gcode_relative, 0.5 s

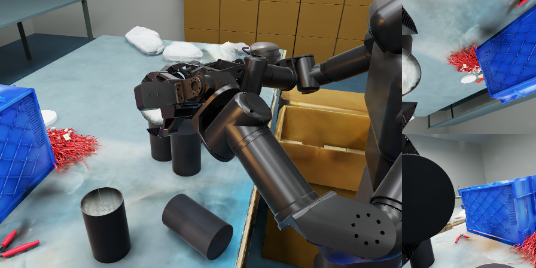R 628 88 267, 67 74 -10, -18 3 -98, 87. L 620 202 281, 80 -35 -49, 30 -48 82, 94. Camera 294 863 663, 23 -82 -53, -96 -27 -1

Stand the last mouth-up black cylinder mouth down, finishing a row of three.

T1 G91 G1 X-8.8 Y0.0 Z7.5 A0.0 B0.0 C0.0 S75.2
T2 G91 G1 X5.7 Y4.3 Z8.3 A7.3 B1.2 C0.6 S94.4
